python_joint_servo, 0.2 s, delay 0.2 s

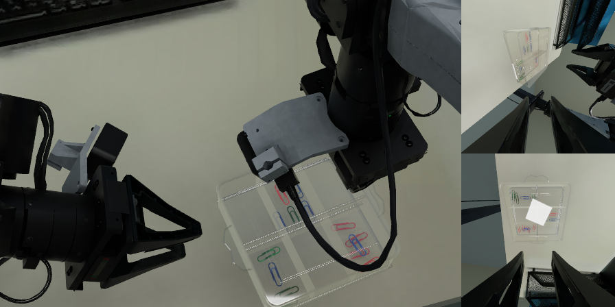R joints 23 102 88 -76 0 -92, 302 -106 142, 0 0 -100, 91 41 0, 44. L joints -10 77 36 -22 56 -41, 234 48 120, 11 -86 -49, 22 -46 86, 33. Camera 2 -7 707, 48 1 -88, 2 -100 -1
right.servo_j([0.394, 1.775, 1.535, -1.329, 0.003, -1.599])
right.gripper.move(0.044)
left.servo_j([-0.175, 1.335, 0.629, -0.380, 0.981, -0.723])
left.gripper.move(0.033)

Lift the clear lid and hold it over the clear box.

right.servo_j([0.290, 1.782, 1.433, -1.208, 0.005, -1.700])
left.servo_j([-0.141, 1.626, 0.452, 0.198, 1.136, -0.731])
